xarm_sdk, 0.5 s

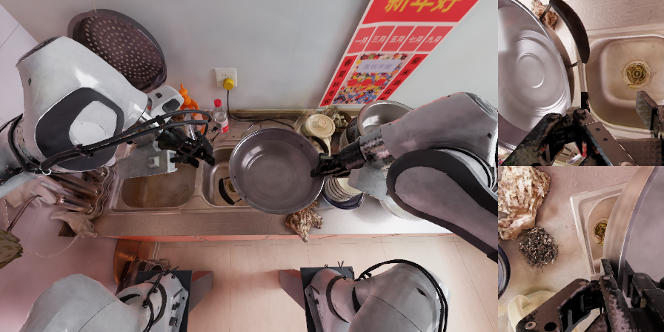R 342 -213 300, 5 43 -90, 17 89 43, 14. L 358 116 353, -5 -43 -90, 7 90 -44, 51. Camera 131 4 825, 42 -2 -91, -2 -100 2
right.set_servo_cartesian([341.9, -212.7, 299.8, 154.3, -1.5, 169.9])
right.set_gripper_position(132)
left.set_servo_cartesian([358.4, 115.9, 353.2, -154.1, -0.6, 175.2])
left.set_gripper_position(490)

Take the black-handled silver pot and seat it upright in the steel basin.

right.set_servo_cartesian([354.2, -287.4, 321.2, 154.4, -1.0, 162.9])
right.set_gripper_position(0)
left.set_servo_cartesian([358.4, 122.0, 363.2, -154.3, -0.7, 175.2])
left.set_gripper_position(487)
